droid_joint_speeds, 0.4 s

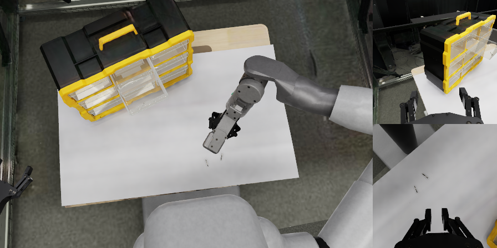R joints 94 44 -108 -105 20 0 67, 308 -83 188, -24 28 -93, 60 79 8, 18. L joints 63 22 -70 -122 -52 14 -57, 257 437 321, 90 -35 -26, -36 -93 1, 72. Camera 131 27 1132, 22 -2 -97, -11 -99 0

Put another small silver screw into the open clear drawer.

[-0.24, -0.24, -0.40, -0.16, -0.87, -0.01, -0.29, 0.74, 0.00, 0.00, 0.00, 0.00, 0.00, 0.00, 0.00, 0.00]
